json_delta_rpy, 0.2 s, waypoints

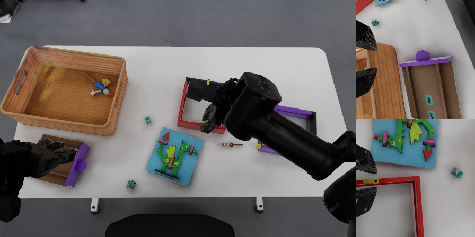R 468 -102 65, 6 27 -96, 97 -23 -1, 25. L 347 297 161, 47 -16 -87, 34 94 0, 31. Camera 146 -6 872, 39 -1 -92, 2 -100 2

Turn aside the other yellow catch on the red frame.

{"right": {"position": {"x": 0.3, "y": -7.2, "z": 27.3}, "rotation": {"roll": 0.0, "pitch": 0.0, "yaw": -0.6}}, "left": {"position": {"x": 0.0, "y": -0.2, "z": 0.0}, "rotation": {"roll": 0.0, "pitch": -0.1, "yaw": 0.0}}}
